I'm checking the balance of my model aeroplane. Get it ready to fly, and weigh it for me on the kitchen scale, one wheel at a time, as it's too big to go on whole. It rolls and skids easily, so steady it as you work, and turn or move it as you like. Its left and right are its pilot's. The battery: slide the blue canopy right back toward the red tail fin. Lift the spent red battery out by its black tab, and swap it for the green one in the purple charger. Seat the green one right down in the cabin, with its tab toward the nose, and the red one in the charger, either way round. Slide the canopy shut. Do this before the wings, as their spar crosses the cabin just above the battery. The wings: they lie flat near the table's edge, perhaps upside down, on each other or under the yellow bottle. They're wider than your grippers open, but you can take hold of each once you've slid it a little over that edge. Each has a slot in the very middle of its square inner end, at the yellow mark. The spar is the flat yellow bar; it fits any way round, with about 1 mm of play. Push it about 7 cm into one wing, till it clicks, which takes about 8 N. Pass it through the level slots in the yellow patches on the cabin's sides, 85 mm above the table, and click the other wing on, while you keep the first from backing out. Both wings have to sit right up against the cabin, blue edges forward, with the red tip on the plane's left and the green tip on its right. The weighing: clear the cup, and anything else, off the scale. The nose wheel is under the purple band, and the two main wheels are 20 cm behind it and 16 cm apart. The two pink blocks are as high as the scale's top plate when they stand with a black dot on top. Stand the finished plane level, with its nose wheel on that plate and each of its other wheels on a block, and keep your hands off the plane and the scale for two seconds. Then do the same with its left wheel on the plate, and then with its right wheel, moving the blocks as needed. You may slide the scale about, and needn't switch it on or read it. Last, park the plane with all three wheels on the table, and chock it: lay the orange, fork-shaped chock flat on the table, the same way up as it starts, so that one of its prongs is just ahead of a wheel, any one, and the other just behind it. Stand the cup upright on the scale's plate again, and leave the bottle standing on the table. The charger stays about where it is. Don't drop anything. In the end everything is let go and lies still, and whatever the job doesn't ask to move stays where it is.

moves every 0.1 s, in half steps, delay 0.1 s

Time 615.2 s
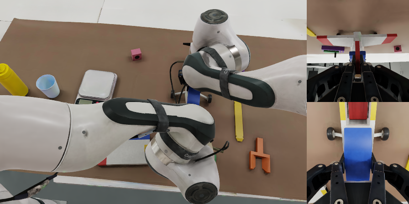C561 R540685364502600501599498486046e590579263 L536677331512559580401500515010e424581269

R493496483498500506490 L493500511
R493496483496500506490 L493500511
R493496483496500506526 L493500511
R493496483496500506526 L493500511
R493496483496500506526 L493500511
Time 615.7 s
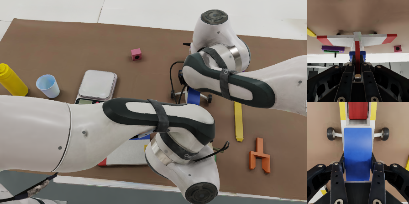C561 R540685364502600501599498486052e590578262 L536677331512559580401500514010e424581269

R491496485498500506520 L495500508
R487500493498500506507
R490506501 L504498494
R492510507 L506498494
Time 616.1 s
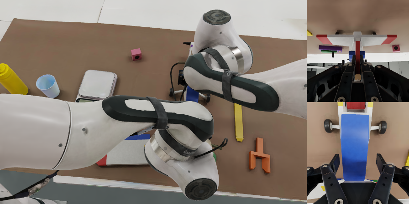C561 R540683361501600500599499486072e591578260 L534677333510559580401499513010e424581269

R495510510 L504498494
R495508512 L504498494
R493508513 L504498494
R493508511 L504498494
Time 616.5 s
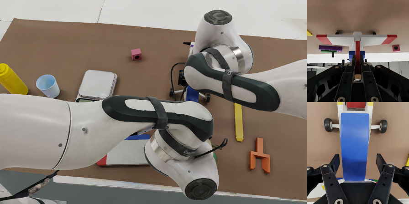C561 R540684361500600500599500486072e591578260 L534677333510559580401499513010e424581269

R495506508 L504500494
R495502508 L504500494
R496498506 L504500494
R496494506 L502500496
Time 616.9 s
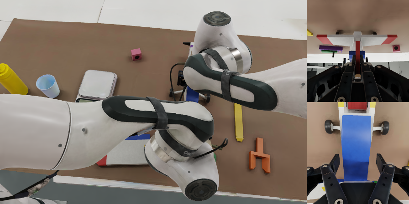C561 R539685362500600500599500486072e590578261 L535677333511559580401499514010e424581269

R498494504
R500496500
hold
R502500496
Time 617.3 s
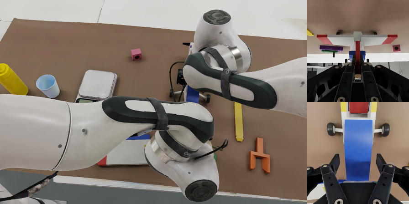C561 R539685362499600500599501486072e590578261 L535677333511559580401500514010e424581269

R504500496
R504500496
hold
hold
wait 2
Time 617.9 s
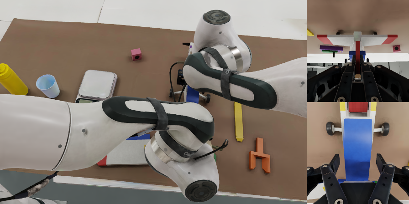C561 R539685362500600500599500486072e590578261 L535677332511559580401500514010e424581269

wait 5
R500472500
R500446500
R502430506500502500462
R503424508502504500462
R506446524502522502463
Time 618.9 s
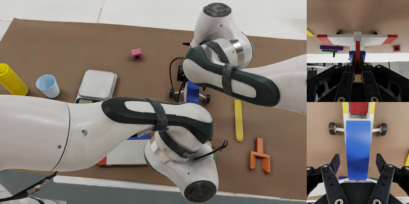C561 R539677363500600499599500486056e591578261 L535677332511559580401500514010e424581269

R511470539502538502479
R514490557500562502495
R514504571498580500500
R510512579498592500500
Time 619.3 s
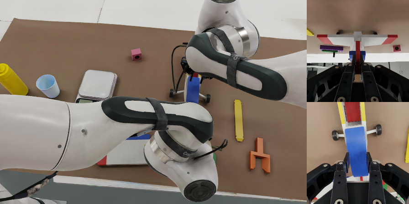C561 R541672368499600501592501462034e591579263 L535677333511559580401500514010e424581269

R508516584498598500500
R508518584498598498500
R510516581500598498500
R510516581500598498500
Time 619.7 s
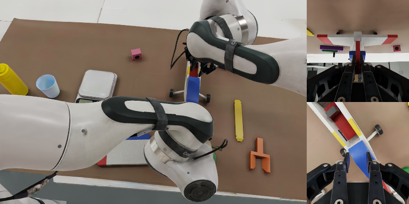C561 R542674379498600500563501422034e589582271 L535677333511559580401500514010e424581269

R510516579500600496500
R510518581500598496500
R508522584500596496500
R508530584500584496500
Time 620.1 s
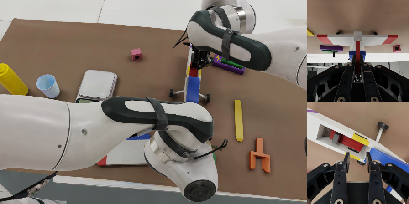C561 R544675389498600500517500402034e588587279 L535677333511559580401500514010e424581269

R508534582500572496500
R505542566500550496500
R502544548500532498500
R498534530502516498500
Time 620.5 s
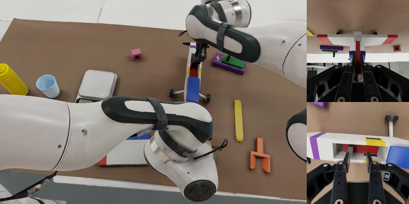C561 R545680398499600499488499401034e586592286 L535677333511559580401500514010e424581269

R497520518502510498500
R497506512504506498500
R497500510504506498500
R499520510
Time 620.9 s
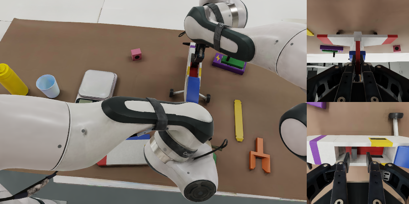C561 R545682399499600499486499401034e585594289 L535677333511559580401500514010e424581269

R501542510
R501556510
R503564508
R502558504
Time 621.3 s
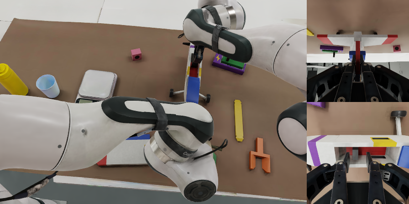C561 R545687400499600499485499401034e585595290 L535677333511559580401500514010e424581269

R504548502
R504530500
R504518500
R504510500
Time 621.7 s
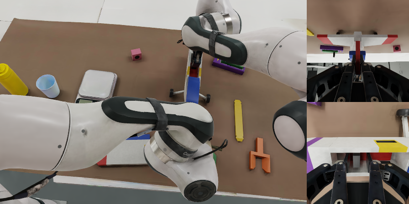C561 R545692400499600499485499401034e584597291 L535677333511559580401500514010e424581269

R504508500
R506508500
R506508500
R506508498502500498466
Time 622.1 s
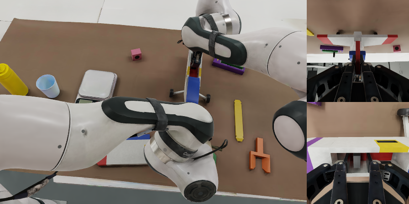C561 R544693400499600499484499401034e584597292 L535677332511559580401500514010e424581269

R506504498502500498466
R504500498502500498467
R504496498502500498483
R504496496500500498487
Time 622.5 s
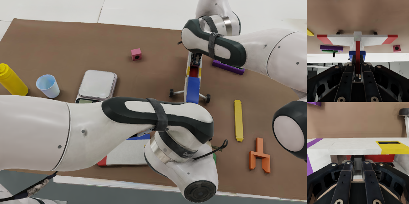C561 R545694400500600500484500401013e584597291 L535677332511559580401500514010e424581269

R504496496500500498487
R504498498500500500487
R504498498
R504498498
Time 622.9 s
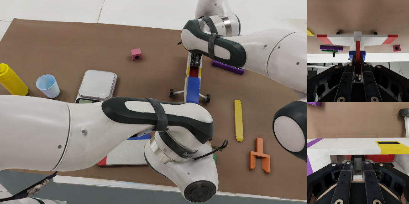C561 R545694400500600500484500401013e584596291 L535677332511559580401500514010e424581269

R504498498
R504498498
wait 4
R502474500
R502452500
R500424500
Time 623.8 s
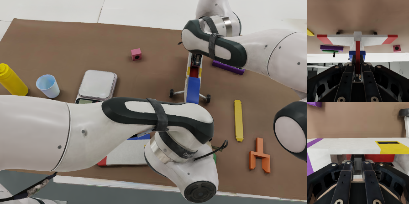C561 R545692400500600501484501401013e585595290 L535677332511559580401500514010e424581269

R500404500
R498398502
R494398506
R507424510
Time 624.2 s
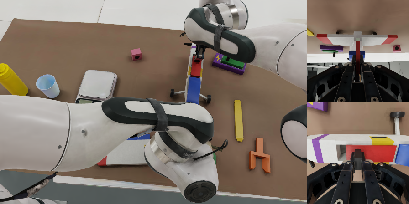C561 R546678399501600501483501401013e586593287 L535677332511559580401500514010e424581269

R519448511
R553486512
R583512510
R603550506498494502490
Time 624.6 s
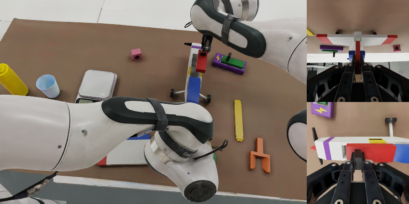C561 R553672399502600501482501402013e588591285 L535677333511559580401500514010e424581269

R610576501498494504490
R594608499500494506490
R578628498500496506490
R548628496500496506490
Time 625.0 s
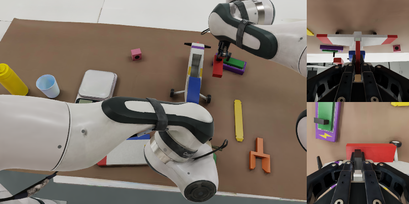C561 R572685399503600500483500402013e592590285 L535677333511559580401500514010e424581269

R526620500501496508490
R503594508501496508490
R489574513503496508490
R483546517503496508490
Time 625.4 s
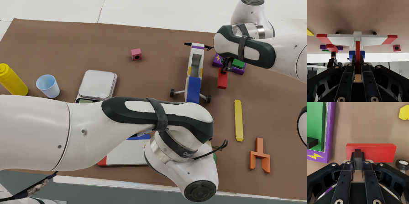C561 R578701397503600499483500401013e593591287 L535677333511559580401500514010e424581269

R481524519503496508490
R481510519501498508490
R481506519501498508490
R481512519501498508490
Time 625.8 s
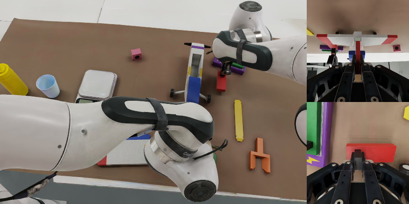C561 R578703397503600500483500401013e593592288 L535677333511559580401500514010e424581269

R481518519501498508490
R481524519501498508490
R483530519500498506490
R483526517500498506490
R483520517500498506490
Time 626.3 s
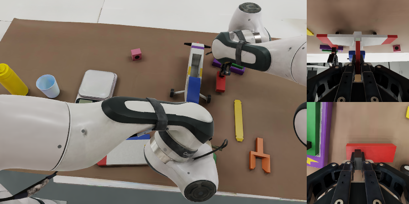C561 R578706397503600500484500401013e593593289 L535677333511559580401500514010e424581269

R483512517500498506490
R483508515500498506490
R483506515502498506490
R483506515502498506490
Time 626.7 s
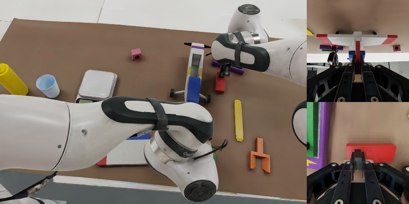C561 R578706397503600500484500401013e593593289 L535677333511559580401500514010e424581269

R485506515500500506521
R487506511500500504521
R491504509500500502521
R494504506500500502512
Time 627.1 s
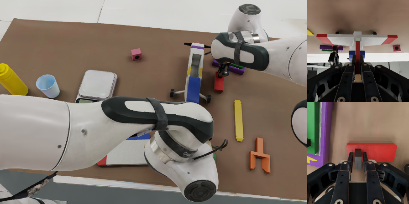C561 R576707399500600501484501401034e593594290 L535677333511559580401500514010e424581269

R496502502
hold
hold
hold
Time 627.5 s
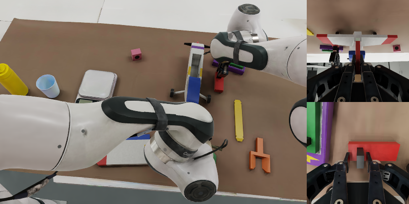C561 R576707400500600501484501401034e593594290 L535677333511559580401500514010e424581269

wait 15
R502472498
R500446498
R508432505498492500500
R517426511498482498500
R530438526498458498500
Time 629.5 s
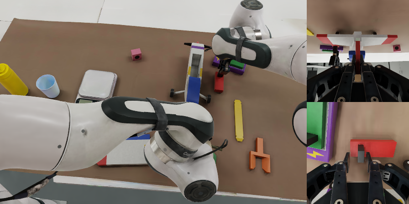C561 R576700400500600501487501401034e594593289 L535677333511559580401500514010e424581269

R541454537498438498500
R546472545498422498500
R548484548498412496500
R546494553498406496500
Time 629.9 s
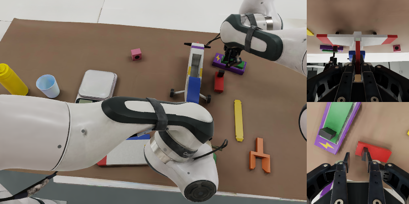C561 R582691404498600502523502403034e596593289 L535677333511559580401500514010e424581269

R544502555498404494500
R547506559497404492500
R551508560497404492500
R551510558499410490500
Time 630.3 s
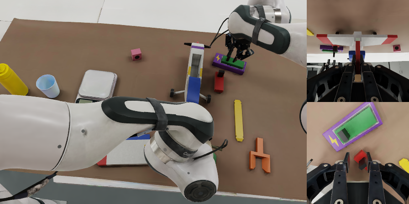C561 R588690410496600501567504426034e599596293 L535677333511559580401500514010e424581269

R551512558499418490500
R548512552499436490500
R544512549497450492500
R533512538497470492500
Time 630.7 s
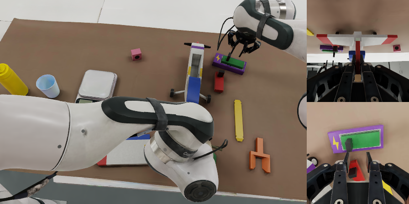C561 R593690417496600501589504455034e602600298 L535677333511559580401500514010e424581269

R524512526497484492500
R515512517497492490500
R513512511497494490500
R511510509497496490500
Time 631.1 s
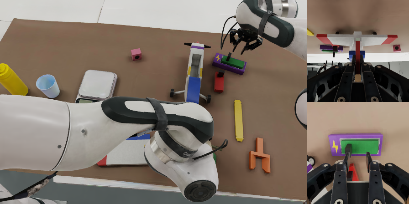C561 R595690419495600501592505460034e603603300 L535677333511559580401500514010e424581269

R513510507497498490500
R511510507497498492500
R507510508
R502506506
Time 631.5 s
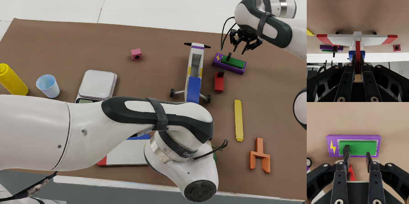C561 R596691420499600500593501462034e603605301 L535677333511559580401500514010e424581269

hold
hold
R498496496
R498496496
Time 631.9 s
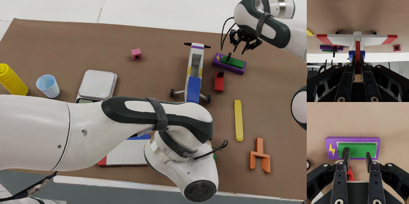C561 R596692421499600500593501462034e603606302 L535677333511559580401500514010e424581269

R498498496
R500498496
R502498496
R502498496
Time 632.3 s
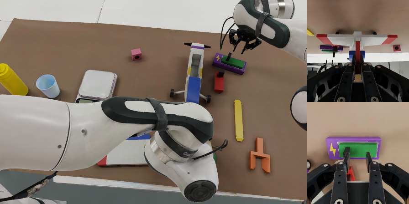C561 R596692421499600500592501461034e603606302 L535677333511559580401500514010e424581269

R502498496
R502498496
R482504495
R461510495
R456528495
R456546495
R474558498
R488564503
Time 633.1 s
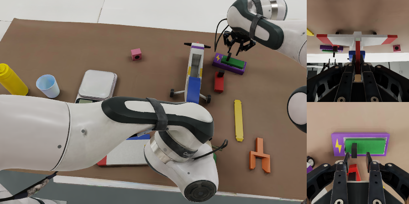C561 R589695419500600499592500462034e601606302 L535677333511559580401500514010e424581269

R498558506
R503552508
R505536510
R505522510
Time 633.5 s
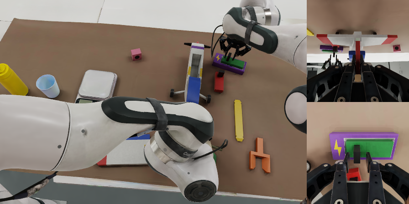C561 R588701419500600498592499462034e600607303 L535677333511559580401500514010e424581269

R505514510
R505510508
R505510508
R504510506
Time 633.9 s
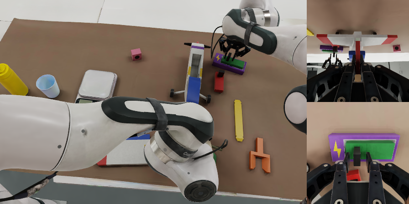C561 R589702419500600499592500462034e601608304 L535677333511559580401500514010e424581269

R502508504502500500466
R500506502500500500466
R500502502500500500467
R500500500500500500483
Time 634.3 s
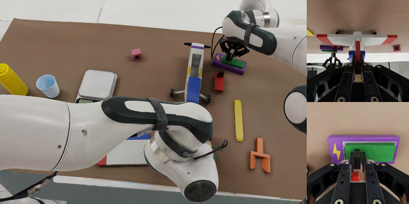C561 R589703420500600500592500462013e601608304 L535677333511559580401500514010e424581269

R500500500500500500487
R500500500500500500487
R500500500500500500487
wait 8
R500476500
R500454500
R494426496500504500490
R487402491498506500490
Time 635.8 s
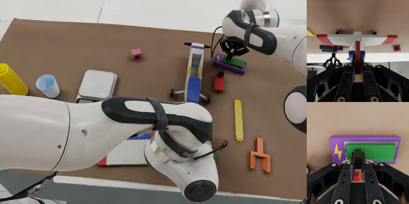C561 R589701420500600500592500461013e600607303 L535677333511559580401500514010e424581269

R456378475492526505490
R427366460488546507490
R402378451483570513490
R388396449481584519490
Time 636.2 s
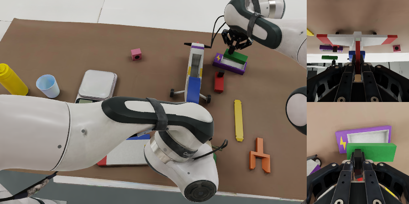C561 R584685417500600497583498444013e599604301 L535677333511559580401500514010e424581269

R390422450482590525490
R400442454484594527490
R406454453486596529490
R408460447486596529490
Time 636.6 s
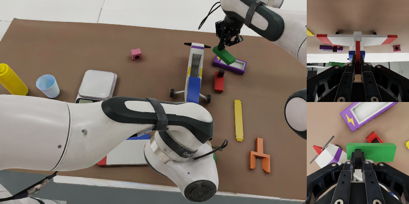C561 R569677412487599493547500412013e596601297 L535677333511559580401500514010e424581269

R405466443492594531490
R403468437494592531490
R409474435498578526490
R416476430498566522490
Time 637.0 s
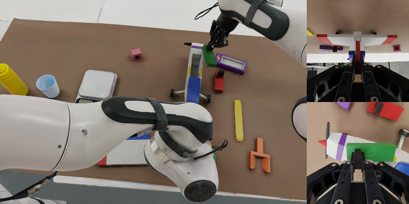C561 R555675408473596501502501400013e595594291 L535677333511559580401500514010e424581269

R439490441499544516490
R460504453499526512490
R479504467499514510490
R488498481499508510490
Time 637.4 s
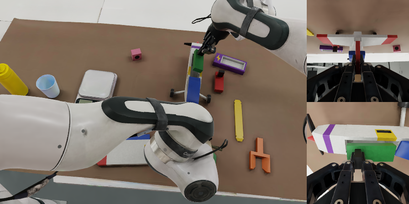C561 R548676401470595505485501401013e593589284 L535677333511559580401500514010e424581269

R489488489501504510490
R487482491501504508490
R487480491501502508490
R487480489501502508490
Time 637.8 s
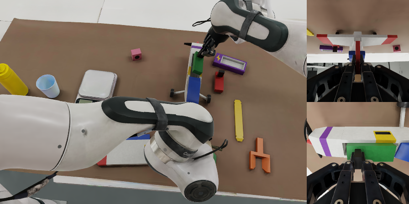C561 R548677401469595505483500401013e593588283 L535677333511559580401500514010e424581269

R489482491500502506490
R491486491
R496492494
R498498496
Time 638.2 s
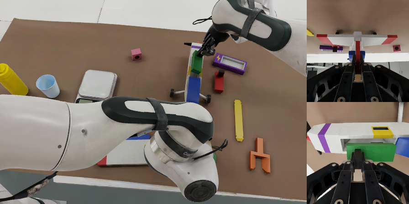C561 R547675400467594506482500402013e593587282 L535677333511559580401500514010e424581269

hold
R500504502
R500504504
R498502504
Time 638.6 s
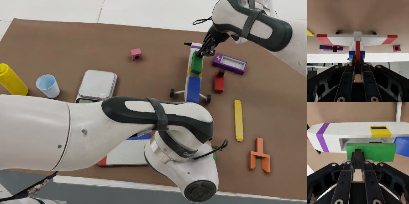C561 R547675399467594506482500402013e593587281 L535677333511559580401500514010e424581269

R498502504
R498502504
R498502504
R498502504
R498502504
R499510508
R497518510500500502490
R497526510
R497532508
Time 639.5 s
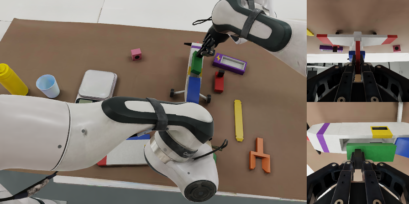C561 R547676400466594506482500402013e593588282 L535677333511559580401500514010e424581269

R498524506
R498514502
R504506500
R510502497
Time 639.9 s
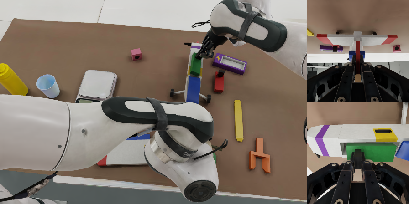C561 R547679401466594506482500402013e593588283 L535677333511559580401500514010e424581269

R514502497500500498490
R516504495500500494490
R510506495497500484490
R506508496496498476490
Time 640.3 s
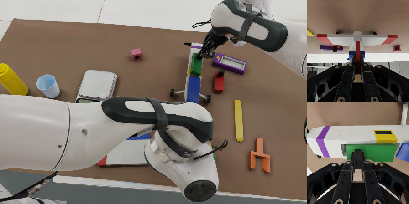C561 R548680401467594506482500402013e593589283 L535677333511559580401500514010e424581269

R502510496495500466490
R502510500493500462490
R502512504491502459490
R503516508491502459490
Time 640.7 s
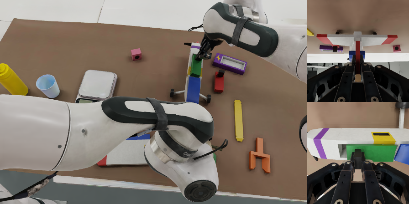C561 R547680399480598504484501401013e590589284 L535677333511559580401500514010e424581269

R503518512491502461490
R505518514493502462490
R509514515496504472490
R511508515498504480490
